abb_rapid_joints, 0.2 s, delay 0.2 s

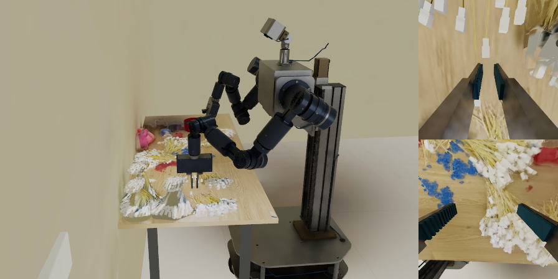R joints 121 -67 61 132 35 -127 -131, 315 -430 128, 31 1 -95, 0 -100 -1, 92. L joints -121 -106 143 -76 -21 99 32, 420 101 15, 0 -15 -99, -100 1 0, 17. Camera 522 1777 855, -10 -93 -34, -99 10 0
T_ROB_R: MoveAbsJ [121.2,-66.5,60.9,132.4,34.8,-127.4,-131.0], vmax, fine, tool0;
T_ROB_R: g_MoveTo 91.6;
T_ROB_L: MoveAbsJ [-121.0,-105.9,143.2,-75.8,-21.5,98.7,31.8], vmax, fine, tool0;
T_ROB_L: g_MoveTo 17.1;

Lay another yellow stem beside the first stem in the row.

T_ROB_L: MoveAbsJ [-121.5,-106.2,143.1,-75.0,-21.6,98.4,32.0], vmax, fine, tool0;
T_ROB_L: g_MoveTo 17.5;
